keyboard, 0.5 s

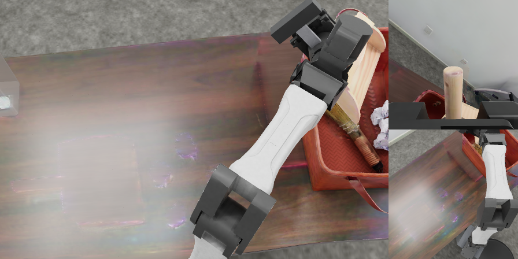R 279 785 539, 10 42 90, 68 -69 25, 19. Camera 1050, 0 92 39, 100 0 0

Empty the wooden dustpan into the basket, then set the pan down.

> a17 f8 s3 k10 q1 l17 x19
